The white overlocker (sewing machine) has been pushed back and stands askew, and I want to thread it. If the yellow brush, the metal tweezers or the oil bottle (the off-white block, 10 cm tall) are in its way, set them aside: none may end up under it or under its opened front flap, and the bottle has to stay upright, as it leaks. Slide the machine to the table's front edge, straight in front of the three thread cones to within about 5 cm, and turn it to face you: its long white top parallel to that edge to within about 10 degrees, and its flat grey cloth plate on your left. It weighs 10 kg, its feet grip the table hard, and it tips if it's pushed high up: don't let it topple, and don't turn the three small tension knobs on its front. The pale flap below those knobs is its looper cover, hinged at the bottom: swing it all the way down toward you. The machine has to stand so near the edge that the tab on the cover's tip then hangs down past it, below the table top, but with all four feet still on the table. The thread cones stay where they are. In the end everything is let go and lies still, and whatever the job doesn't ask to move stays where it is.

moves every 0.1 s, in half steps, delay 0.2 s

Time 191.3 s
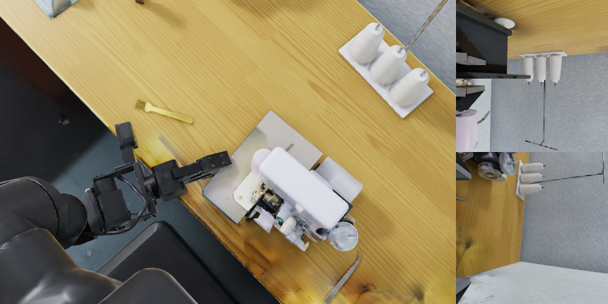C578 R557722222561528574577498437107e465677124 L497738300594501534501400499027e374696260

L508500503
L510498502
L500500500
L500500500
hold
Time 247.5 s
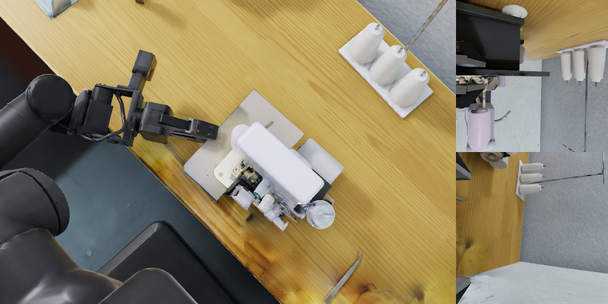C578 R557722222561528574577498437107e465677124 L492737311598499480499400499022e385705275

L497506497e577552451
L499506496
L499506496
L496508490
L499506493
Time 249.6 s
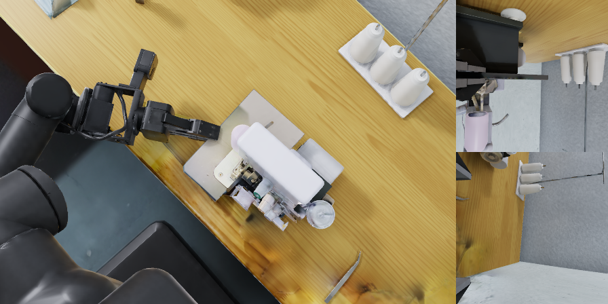C578 R557722222561528574577498437107e465677124 L492738312598501480501400500008e395713268

hold
L500500497
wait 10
L502492496500500497493
L508484493499502496493
L512478492498502491493e484490512
L513470491498502489493e479486516
L512464489499504487493
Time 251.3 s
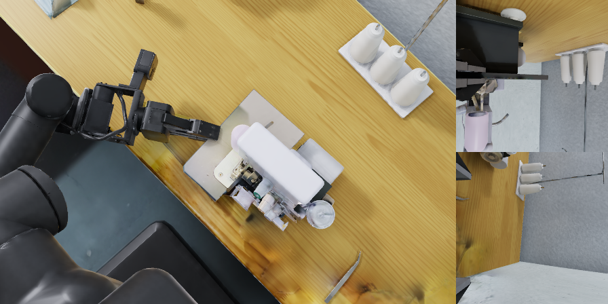C578 R557722222561528574577498437107e465677124 L492738312598501480500400500008e395713268

L511456491500504484493
L514452488499504487493
L514448485502504490493
L515444481505504493493e486490502
L517442480505504493492e484490500
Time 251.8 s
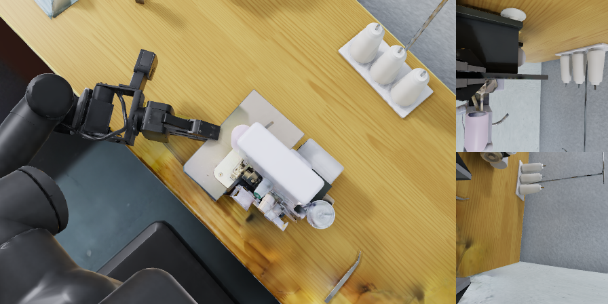C578 R557722222561528574577498437107e465677124 L492738312598501480501400500008e392711270

L516444478503506492492
L516444478505506490492
L517444477505506493492
L517444474505506493492
L515450474502506490492
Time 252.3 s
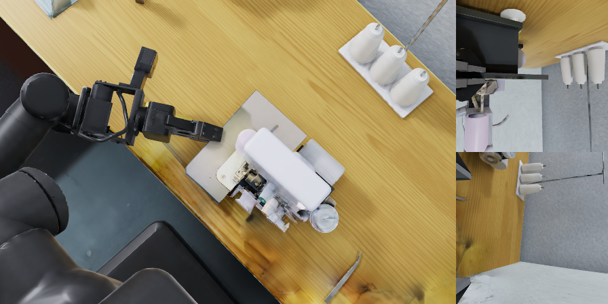C578 R557722222561528574577498437107e465677124 L493735310598508480507400494009e389709269

L510458472498506489492
L508462469498506489492
L508464467498506489492
L505464464498500489492
L503462460498496489492
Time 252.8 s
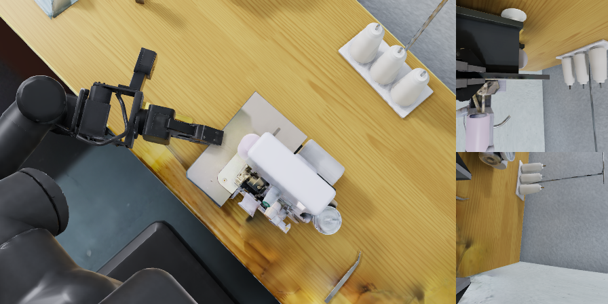C578 R557722222561528574577498437107e465677124 L493733308597512481511401491009e387708266

L500462457498496489492
L501462459498496489492
L504462459498494489492e480480459
L506460461497494487492e476476463
L506460458497496487492
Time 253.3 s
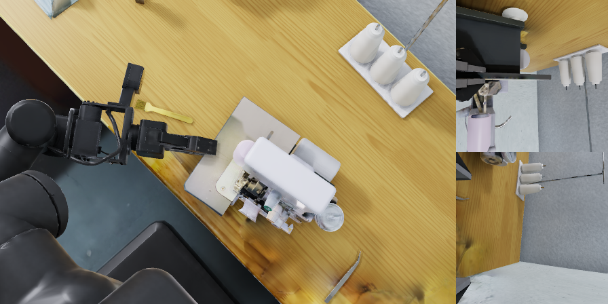C578 R557722222561528574577498437107e465677124 L491733304599513490512401492009e386706255

L507460459498494486492
L511458464498494483492
L511460470498496483492e475472487
L508464482494500478492e468474518
L505468488493504474492
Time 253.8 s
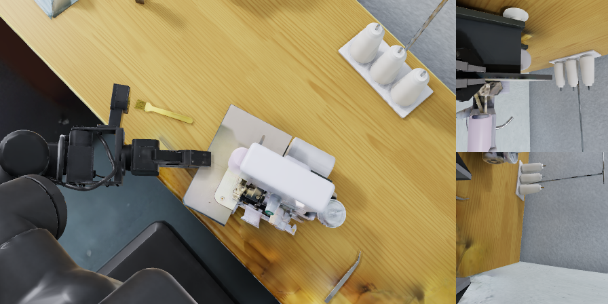C578 R557722222561528574577498437107e465677124 L488734299599512500512401494009e383702245

L509466492496504477492
L511464498497502479492
L513462502495502476492e491498529
L511462504496502474492e489498533
L510458505496502477492e493498525
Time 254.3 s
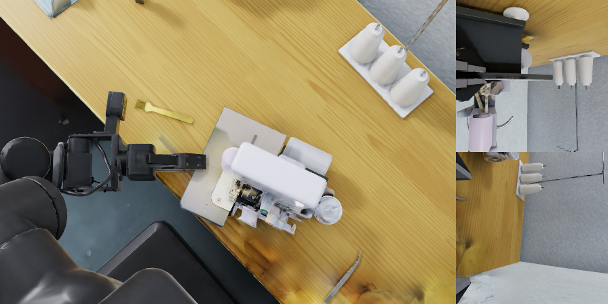C578 R557722222561528574577498437107e465677124 L486737298600506501506400497009e379699247

L508464503497502481492
L510466505500500484492
L512470505499500487493
L514472507499500490493
L512474508499498490493e496498514
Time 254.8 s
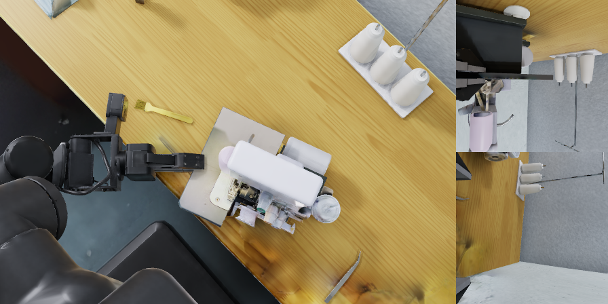C578 R557722222561528574577498437107e465677124 L486738299600500500500400500008e377698251

L509478508501498492493e493496514
L504482507502498493492
L499486508
L498490510502498496492
L501492510502498499492
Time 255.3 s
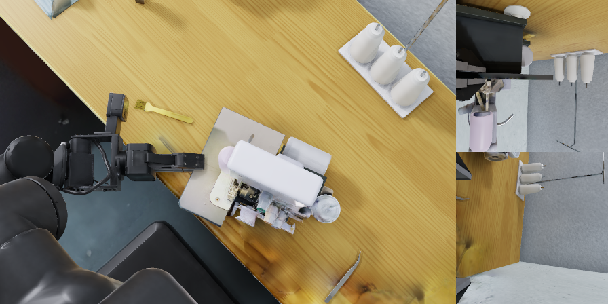C578 R557722222561528574577498437107e465677124 L486738299600499500499400500008e376698253

L504496510
L505498512500498500492
L504498510
L502498511
L501498510
L499498511
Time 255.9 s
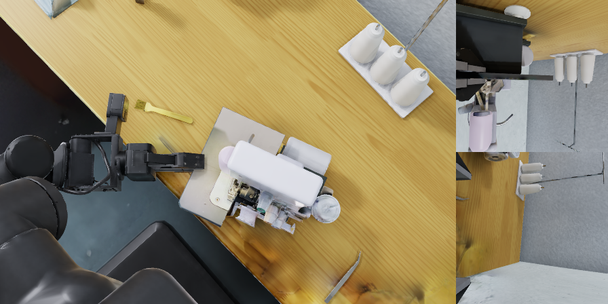C578 R557722222561528574577498437107e465677124 L486738299600499500499400501009e376698253

L500500500500500500492
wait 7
L500500500500500500522
L500500500500500500522
L498500501500500500517
L500500503500500500505
hold
hold
hold
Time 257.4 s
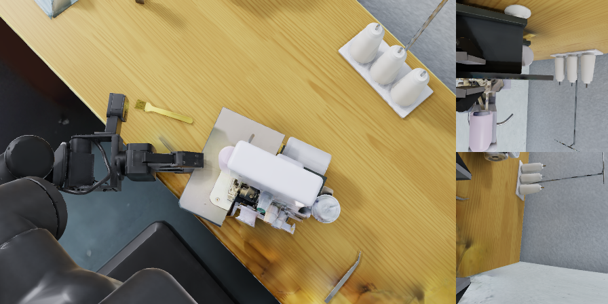C578 R557722222561528574577498437107e465677124 L486738299600499500499400501029e376698253

L489500502
L477498504503500500500
L469502503
L469502501
L479502500
L494502511503504503540
L503500521504508502540
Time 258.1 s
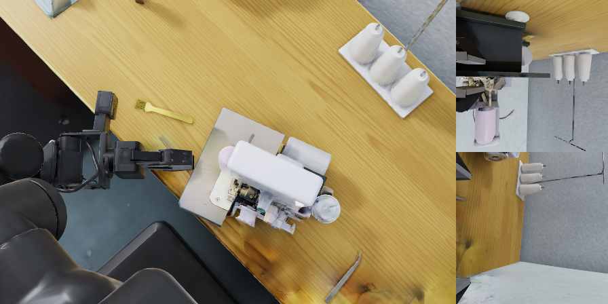C578 R557722222561528574577498437107e465677124 L480737300600499500499400500029e374695254

L505496530506510500527
L505496530506510500509
L505496530506510500500
L507496529503510500500
L508496527503510500500
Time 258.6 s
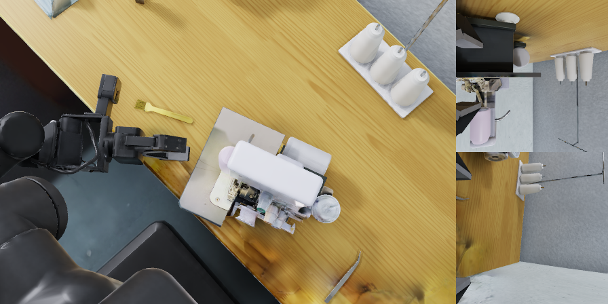C578 R557722222561528574577498437107e465677124 L480737304600501493500400497068e374695262

L508496527504508499500
L510498526504508499500
L510498526503510500500
L510498526504510502500
L511496528504510502500
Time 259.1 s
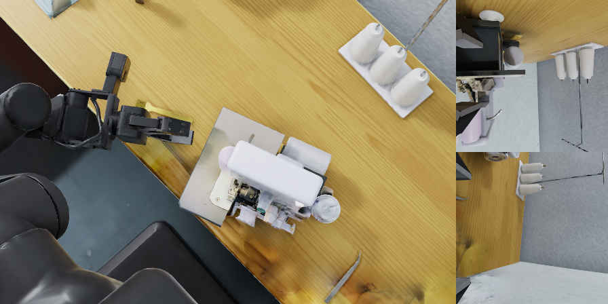C578 R557722222561528574577498437107e465677124 L482737312599501484500400493068e376697274

L510498526503510500500
L511496528504508499500
L510498523503508500500
L513498521503510500500
L517498522506512500500
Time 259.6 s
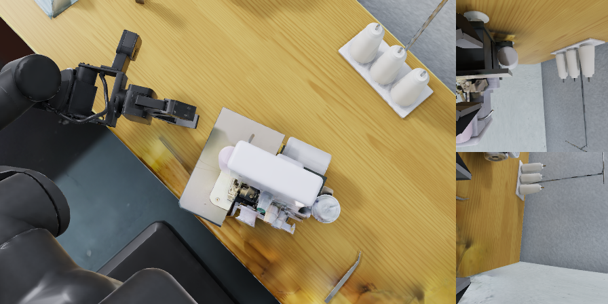C578 R557722222561528574577498437107e465677124 L484736319597502476500400490068e380696285

L520496523506512500500
L521496521506512500500
L520498520504512502500
L520496523504512502500
L524496516506512500500
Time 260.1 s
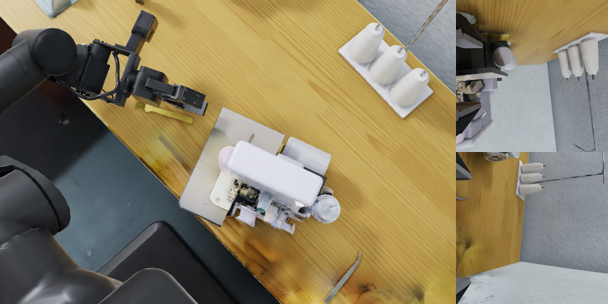C578 R557722222561528574577498437107e465677124 L488735325594504466500401486068e386696296

L529496506504512499500
L530496501504512499500
L531496502506512500500
L530494503506512500500
L530494503504512499500
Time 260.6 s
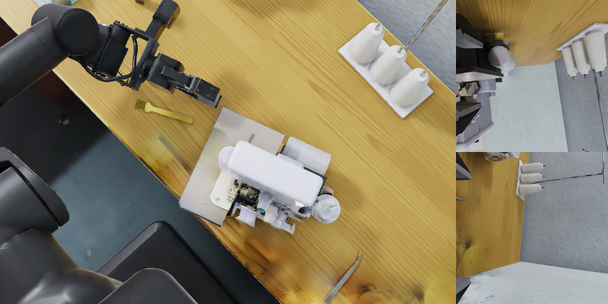C578 R557722222561528574577498437107e465677124 L494735327590506457498402482068e393696305

L528496499503512500500
L529496493504510502500
L531496489503508500500
L529496488503510500500
L529498488503510500500
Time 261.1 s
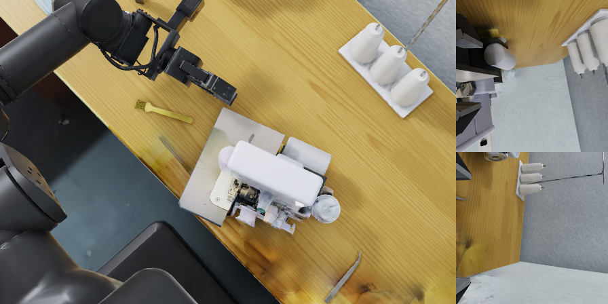C578 R557722222561528574577498437107e465677124 L501734327585509448497402478068e401696311

L530494492504510499500
L531496489503510500500
L526496490503508500500
L525498489503508500500
L528500489503510500500
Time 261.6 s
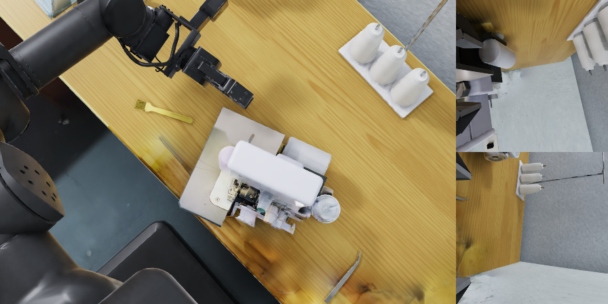C578 R557722222561528574577498437107e465677124 L508733325581511442496403476068e408697314

L529500488504510499500
L529500488504510499500
L529500488503510500500
L531498487503510500500
L531498487503510500500
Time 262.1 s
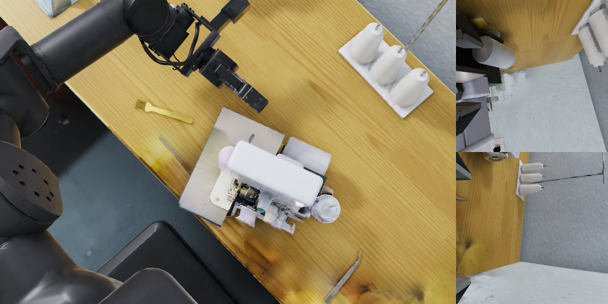C578 R557722222561528574577498437107e465677124 L514734322575514436494404473068e416697316

L525500489503508500500
L524502487503508500500
L525506486503510500500
L527506485503510500500
L527506485503510500500
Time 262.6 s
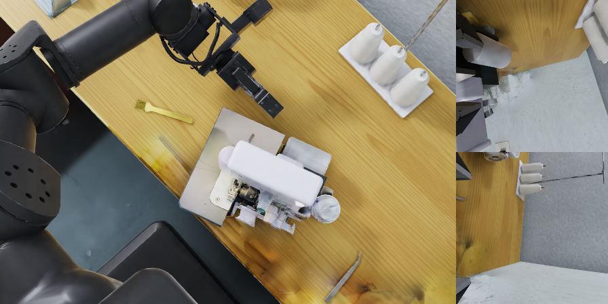C578 R557722222561528574577498437107e465677124 L521734319570516430492405470068e424697318

L527506485503510500500
L528506486504510499500
L528506486504510499500
L522506489503508500500
L521508487503508500500
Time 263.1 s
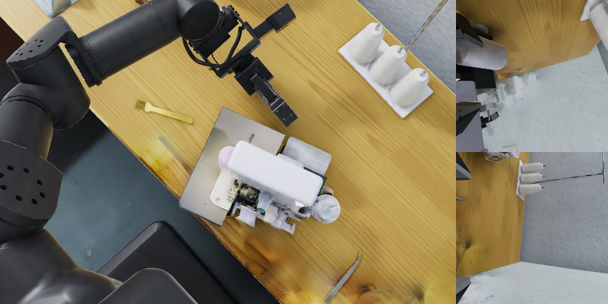C578 R557722222561528574577498437107e465677124 L526736316564518426490406469068e432696319

L522510486504508502500
L525510483504510502500
L524510485503510500500
L524512485504508499500
L524514485504508499500
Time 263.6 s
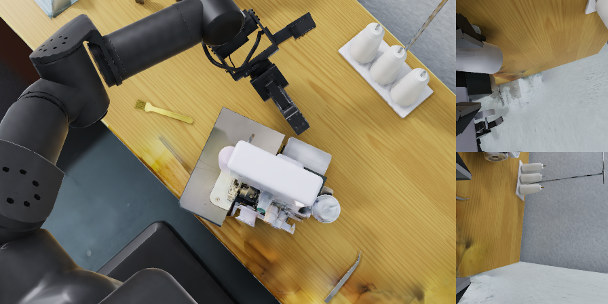C578 R557722222561528574577498437107e465677124 L532739313558521421488407466068e441695320

L524512485503510500500
L522512486503510500500
L521510487503508500500
L518510487504508502500
L516508488503506500500
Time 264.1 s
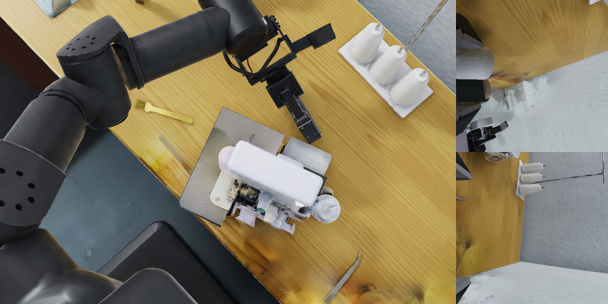C578 R557722222561528574577498437107e465677124 L538742310552523418485408465068e450694319

L516506491503506500500
L513508491503506500500
L513506491
L511506491501504502500
L509506492501506502500
